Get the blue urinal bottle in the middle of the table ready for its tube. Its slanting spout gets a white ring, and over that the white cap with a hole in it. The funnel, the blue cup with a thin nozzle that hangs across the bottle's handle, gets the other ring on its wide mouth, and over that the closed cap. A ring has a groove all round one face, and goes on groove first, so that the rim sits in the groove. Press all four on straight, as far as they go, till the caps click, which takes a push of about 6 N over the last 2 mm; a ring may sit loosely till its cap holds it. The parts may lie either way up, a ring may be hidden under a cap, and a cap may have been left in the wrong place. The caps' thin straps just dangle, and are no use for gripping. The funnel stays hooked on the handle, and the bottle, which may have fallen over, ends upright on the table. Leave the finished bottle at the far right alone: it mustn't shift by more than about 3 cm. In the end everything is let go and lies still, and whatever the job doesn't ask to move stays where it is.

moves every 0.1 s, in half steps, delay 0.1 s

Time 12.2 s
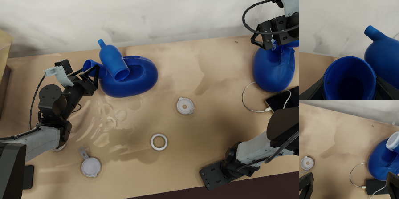C565 R587629359483587546593499537098 L457665354539509591575439474052

hold
hold
hold
hold
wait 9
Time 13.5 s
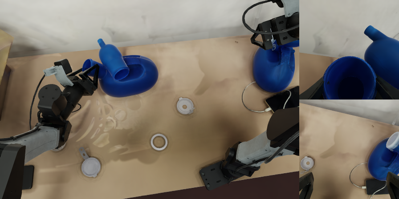C565 R587629359483587546593499537098 L457664354539509592575439474052

L498516501506496499490
L498530501510494497490
L498532501512494496490
L496552497505494497490
L500556496504496498490
L502544495
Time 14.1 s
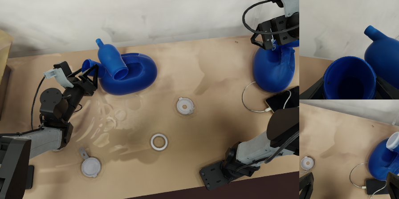C565 R587629359483587546593499537098 L456666355537503593575439472052

L503540496
L504538494
L504540494
L504546494
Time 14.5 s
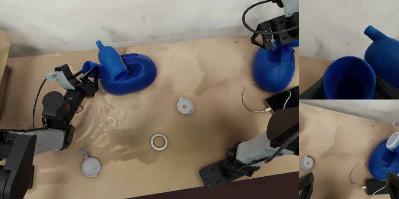C565 R587629359483587546593499537098 L456668355536500593575440471052

L504550494
L504550494
L504546494
L504540494
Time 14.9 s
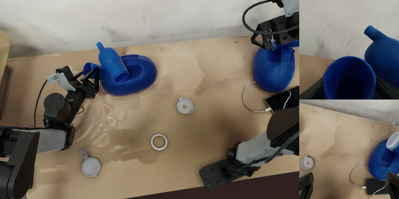C565 R587629359483587546593499537098 L456670355536500593575440471052

L502536495
L504534494
L504536494
L502534495494500501490
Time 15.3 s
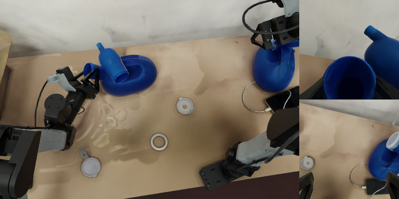C565 R587629359483587546593499537098 L456671355536500593574440471052

L500522496
L501522497494500501490
L501522497494500501490
L501522497492500502490
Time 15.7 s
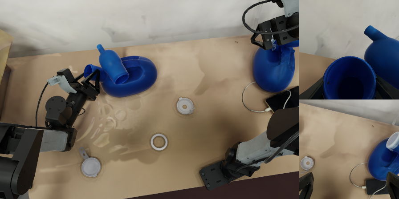C565 R587629359483587546593499537098 L456672354536498593574440470052

L501520497492500502490
L502520499492502502490
L502520499492502502490
L502520499492500502490
L500520500492500502490
L500520500492500502490
L500520500492500502490
L500520500492500502490
L500518500492500502490
L500516500494500501490
L499514498
L499514498
L500514500
L500514500
L499514498
L501514497
L499514498
L499514498
L502512499
L500512500
R476510483500494500500 L500508500496500502525
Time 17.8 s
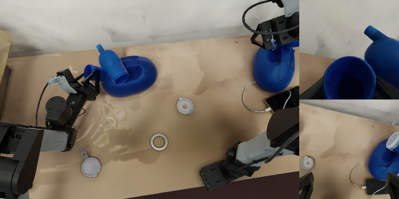C565 R587629359483587546593499537098 L456672354536498593574440471052

R452520468500488500500 L500504500498500501525
R433524453500484500500 L500500500500500500522
R449504465506488499500 L498450505521498496500
R452502468508490498500 L496414513534498496500
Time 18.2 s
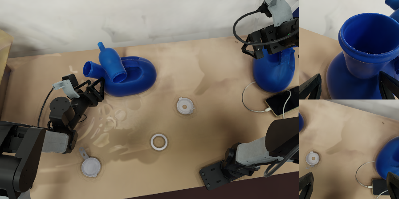C565 R580633353479588542590501543098 L457685352537515592575437480076

R448512468506490499500 L497394515540498495500
R433526460502486499500 L497390517542498494500
R451514471504490498500 L496390518542496494500
R455512473506492499500 L496390518542496494500
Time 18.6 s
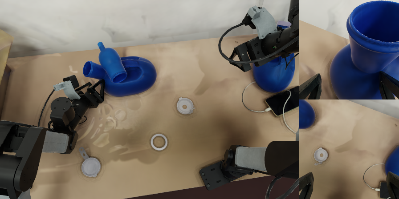C565 R570637347476588541586500550098 L457687352537518591575437482076

R451516474506490499500 L497390517542498494500
R434526464503486501500 L497392517542498494500
R454514476504490500500 L498398514538498496500
R455514478504492500500 L490410489534498496500
